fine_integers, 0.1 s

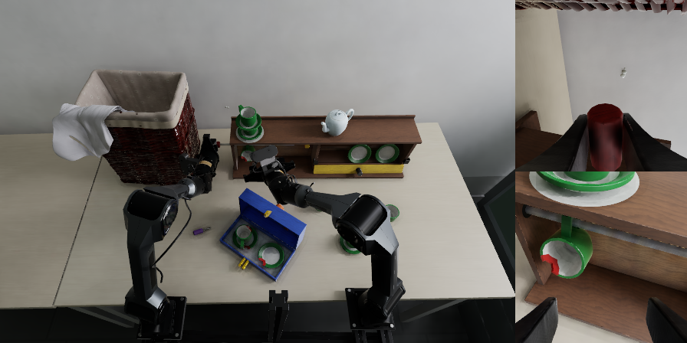R 435 -17 153, 82 16 -55, 24 -97 7, 64. L 527 162 150, 95 -9 -31, 31 -2 95, 23. Camera -158 4 998, 55 0 -83, -3 -100 -3
43534,-1654,15318,-26969,-3835,-14622,6401,52659,16176,15037,14777,13642,9804,2257

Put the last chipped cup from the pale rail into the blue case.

45096,3117,15040,-26678,-102,-16603,6482,52675,17415,15037,14608,13919,10027,1222
